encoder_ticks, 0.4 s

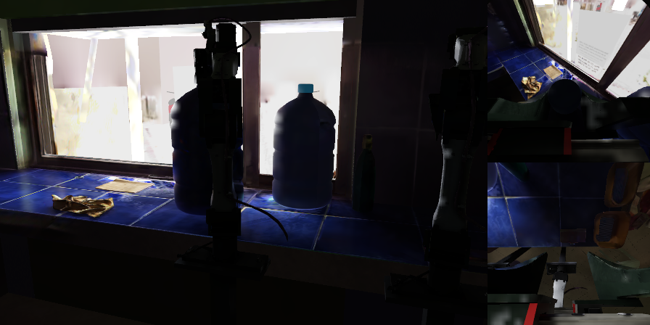R joints -11 85 111 -87 -5 -10, 275 -294 327, 49 -1 -87, 0 -100 1, 87. L joints 18 68 89 -25 -28 -3, 310 433 467, 70 71 -7, 72 -70 2, 57. Camera -852 -73 475, 93 30 -22, 31 -95 0
1928,3015,3313,1057,1997,1937,87,2251,2823,3061,1761,1732,2016,57

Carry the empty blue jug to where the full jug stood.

1928,3015,3313,1057,1997,1937,87,2339,2934,3114,1794,1736,2019,16
